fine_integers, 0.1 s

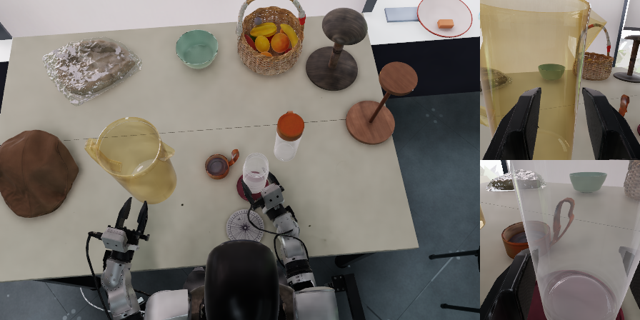R 345 -37 55, 88 48 -1, 48 -88 -1, 63. L 240 246 181, 96 -24 15, -25 -97 6, 33. Camera -3 -5 1077, 36 1 -93, -2 -100 -1
34489,-3741,5547,-19532,-4931,-19264,6344,23993,24563,18101,19025,-1782,21966,3335

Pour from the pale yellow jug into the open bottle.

34489,-3734,5552,-19531,-4931,-19264,2268,24230,32143,19103,19743,-1797,22409,3360
